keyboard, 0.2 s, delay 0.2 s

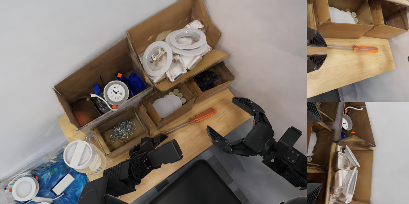R 185 606 182, -69 24 68, 70 -2 72, 108. L 46 725 104, 46 78 44, 45 22 -87, 16. Camera 816, 1 95 31, 100 -1 0

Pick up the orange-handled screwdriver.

R> x1 L> d6 f1 w6 x1
